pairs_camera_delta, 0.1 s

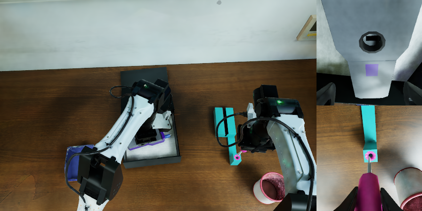R 274 130 813, -3 48 87, 99 12 -4, 22. L -68 102 903, -22 54 81, 31 83 -47, 67. Camera 941, -1 -47 -88

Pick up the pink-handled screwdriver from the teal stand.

R: position x=+0 y=+5 z=+7 rotation rx=-0.2 ry=-0.1 rz=+0.0 grip=-14 | L: position x=+0 y=+0 z=+0 rotation rx=+0.2 ry=+0.0 rz=+0.0 grip=-1
